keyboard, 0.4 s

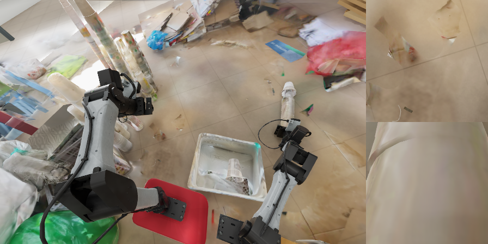R 508 929 436, 29 53 80, 94 0 -34, 76. L -268 483 361, 1 89 46, 100 0 -1, 98. Camera 948, -15 86 50, 99 17 0

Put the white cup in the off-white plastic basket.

-
